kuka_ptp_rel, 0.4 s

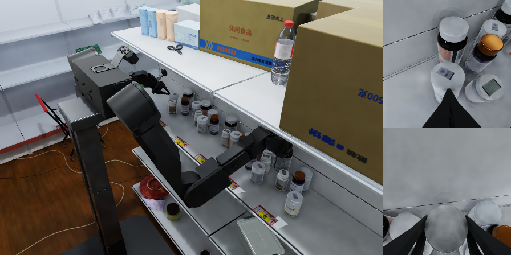R joints -23 22 -11 -90 -19 4 63, 541 -410 149, 79 -11 -60, -14 -99 0, 49. L joints 9 -40 3 88 48 -33 -51, 463 354 98, 67 -41 -62, -50 -87 3, 0. Camera -298 -921 870, 49 67 -56, 81 -59 0

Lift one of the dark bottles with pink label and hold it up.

R: PTP_REL {A1 0.03, A2 -0.06, A3 0.08, A4 0.01, A5 0.03, A6 -0.05, A7 -0.12}
R: GRIP(7.2)
L: PTP_REL {A1 5.11, A2 -2.09, A3 -3.51, A4 -7.33, A5 0.32, A6 -11.18, A7 3.93}
L: GRIP(65.8)
